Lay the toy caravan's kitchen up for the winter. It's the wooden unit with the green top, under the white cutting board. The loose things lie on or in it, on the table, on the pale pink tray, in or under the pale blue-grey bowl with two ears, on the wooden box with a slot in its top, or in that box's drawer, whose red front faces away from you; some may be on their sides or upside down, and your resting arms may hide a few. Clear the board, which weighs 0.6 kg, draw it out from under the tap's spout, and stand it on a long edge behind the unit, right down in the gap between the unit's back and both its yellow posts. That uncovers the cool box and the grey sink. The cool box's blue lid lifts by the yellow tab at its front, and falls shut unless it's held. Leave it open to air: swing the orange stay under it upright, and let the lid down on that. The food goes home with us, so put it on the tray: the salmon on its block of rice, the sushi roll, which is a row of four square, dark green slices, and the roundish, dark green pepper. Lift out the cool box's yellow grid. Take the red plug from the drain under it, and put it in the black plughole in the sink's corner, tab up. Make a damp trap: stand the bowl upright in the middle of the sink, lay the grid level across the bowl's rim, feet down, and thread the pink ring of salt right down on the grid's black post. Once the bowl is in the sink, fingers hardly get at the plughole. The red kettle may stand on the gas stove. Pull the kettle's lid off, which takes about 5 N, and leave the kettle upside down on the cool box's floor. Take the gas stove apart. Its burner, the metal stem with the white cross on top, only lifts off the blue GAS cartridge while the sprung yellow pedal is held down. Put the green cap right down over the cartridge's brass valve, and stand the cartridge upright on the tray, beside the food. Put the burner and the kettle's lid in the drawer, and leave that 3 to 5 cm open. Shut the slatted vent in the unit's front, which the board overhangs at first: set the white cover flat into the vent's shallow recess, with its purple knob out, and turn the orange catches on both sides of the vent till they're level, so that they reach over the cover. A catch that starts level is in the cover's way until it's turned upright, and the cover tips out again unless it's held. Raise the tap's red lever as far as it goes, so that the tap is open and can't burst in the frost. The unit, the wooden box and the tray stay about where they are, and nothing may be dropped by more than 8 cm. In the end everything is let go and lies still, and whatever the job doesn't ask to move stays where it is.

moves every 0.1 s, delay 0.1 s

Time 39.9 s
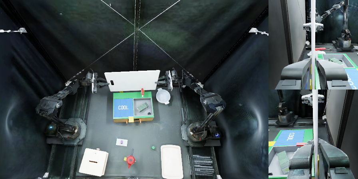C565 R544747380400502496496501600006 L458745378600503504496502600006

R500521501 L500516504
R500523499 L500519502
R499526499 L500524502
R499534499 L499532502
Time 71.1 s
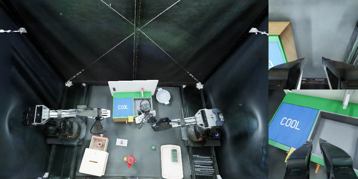C565 R512770332458555572589513543010 L448774327500596527600499504032

R485552444534482506500
R482543472526487504494
R478533497518491503500
R480519516509496502500
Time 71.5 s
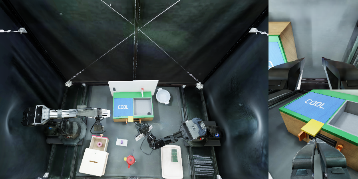C565 R505787315439526575578501563000 L448774327500596527600499504032

R483509523504499502500
R491503517
R496501509
R500499503
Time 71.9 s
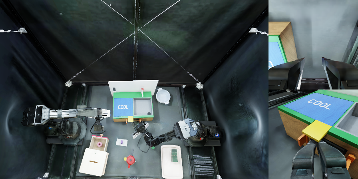C565 R500791320437522575576498565000 L448774327500596527600499504032

R500498502
R501498502
R501498502
R501498502
R501498502
R501498502
R500498502
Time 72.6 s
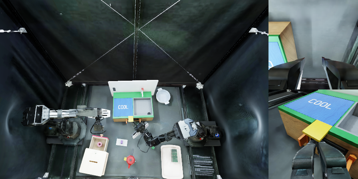C565 R500791320437521575576499565000 L448774327500596527600499504032

R501498502
R501499502
R501499502
R501493502
R501487502
R501474502499501499500
R500463503497501498500
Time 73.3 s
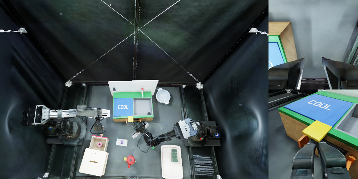C565 R500789320437522575576498565000 L448774327500596527600499504032

R500457504496501497500
R499454507495500498500
R499455510495500498500
R498455513495500499500
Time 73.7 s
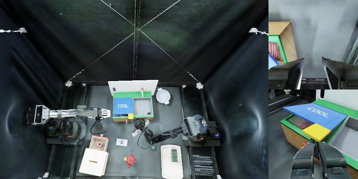C565 R500777322439527574577496564000 L448774327500596527600499504032

R498457516495500499500
R498458518494500499500
R499460522494500499500
R498462524495500499500
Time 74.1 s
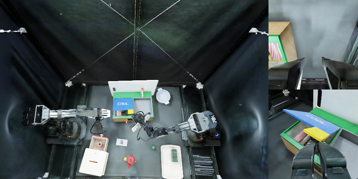C565 R500764327441534573577496564000 L448774327500596527600499504032

R498464527495501499500
R498466529495500499500
R498468532495500499500
R498470533495500499500
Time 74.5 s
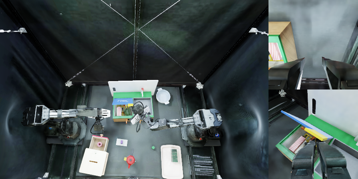C565 R499754337443540572577496564000 L448774327500596527600499504032

R498474534495500499500
R498477534495500499500
R498481529496500500500
R498483524497500501500
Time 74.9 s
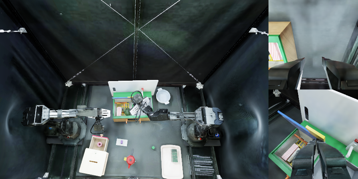C565 R499748349446546570577496563000 L448774327500596527600499504032

R498488513
R497492505
R497494500
R497494499
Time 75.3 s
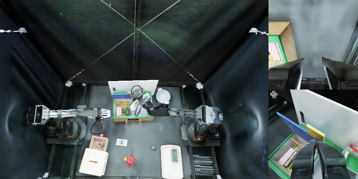C565 R499746354446548569578497562000 L448774327500596527600499504032

R497495499
R497495499
R497495499
R497495499
R497495499
R498496500
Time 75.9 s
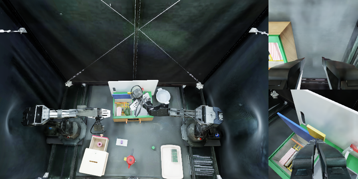C565 R499745354446548569578498563000 L448774327500596527600499504032

R499496500
R500497500
R500497500
R500498500
R500498500
R500498500
R500498500
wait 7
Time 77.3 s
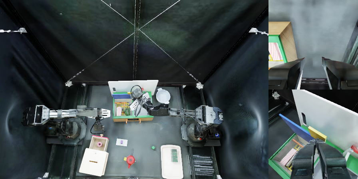C565 R498744354445548569577498563000 L448774327500596527600499504032

hold
L508499503
L516500506
L533499512
L545498518
L558498523
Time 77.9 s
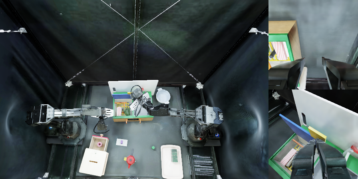C565 R498744354445548569577498563000 L457774330499596527600500504032

L566498526
L563502527
L556506527
L540513525
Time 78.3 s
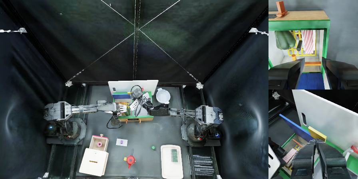C565 R498744354445548569577498563000 L479776339499596527600500504032

L528518523
L518519520
L513519518
L508516514
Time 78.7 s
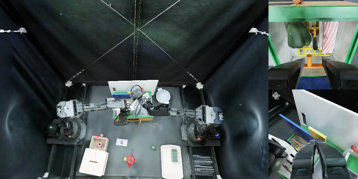C565 R498744354445548569577498563000 L486784344498596526600500504032

L504512511
L502505507501500499494
L500499504501500499494
L499497503501500499488
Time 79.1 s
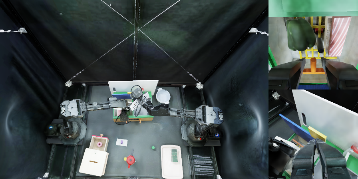C565 R498744354445547569577498563000 L488789347499596527600500504027

L500496503501500499488
L499497503500500499488
L498497502500500499490
L499497502500499499492
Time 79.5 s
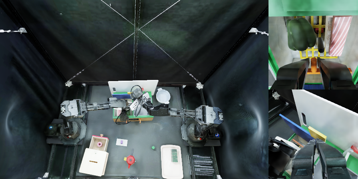C565 R498744354445547569577498563000 L488789347499596527600500504011

L500496502501500499494
L500496502501500499495
L500496502500500499495
L500496502500500499504
L499496502
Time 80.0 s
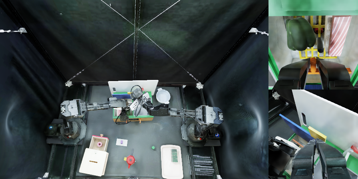C565 R498744354445547569577498563000 L488789347499596527600500504010

L499496502
L500496502
L499496503
L500496502
L500496502
L500496502
L500496502
L500496503
L500496502
L500496502
L500496502
L498488502
L497480502
L494471502
L490464502
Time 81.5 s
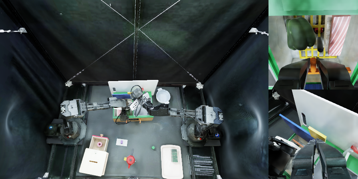C565 R498744354445547569577498563000 L488788347499596526600500504011

L485462502
L481464502
L477470502
L473473502
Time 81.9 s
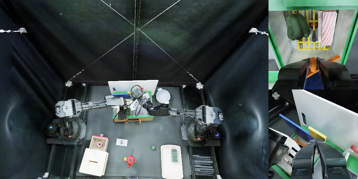C565 R498744354445547569577498563000 L483777347499596526600500504011

L471479501
L468482502
L468487501
L468492502
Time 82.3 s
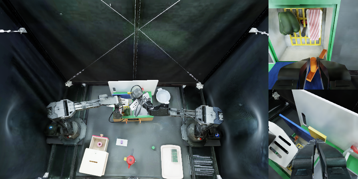C565 R498744354445547569577498563000 L477772347501596527600498504012

L471495502
L474498502
L482498502
L488498503
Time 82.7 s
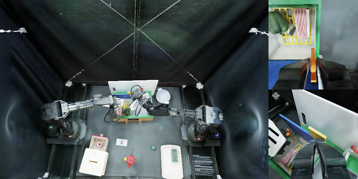C565 R498744354445547569577498563000 L469771346501596527600498504011

L491498503501500500518
L493498503501500500518
L494497503501500500512
L495497502
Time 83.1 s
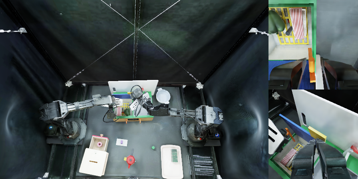C565 R498744354445547569577498563000 L468771347500596527600499504028

L496497502
L496497501
L496497501
L496497501
L497496501
L497496501
L497497501
